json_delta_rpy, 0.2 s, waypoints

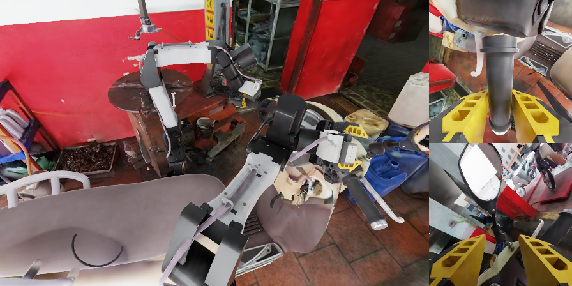R 372 -211 383, 86 -52 0, -33 -54 -78, 51. L 327 247 227, 47 -10 -88, -79 -50 -36, 32. Camera -31 -416 718, 22 68 -70, 95 -31 0

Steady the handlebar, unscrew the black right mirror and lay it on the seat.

{"right": {"position": {"x": 24.0, "y": -11.0, "z": -2.4}, "grip": 0.53}, "left": {"position": {"x": 15.8, "y": 5.2, "z": 10.7}, "rotation": {"roll": 1.9, "pitch": -0.2, "yaw": -2.9}, "grip": 0.00}}
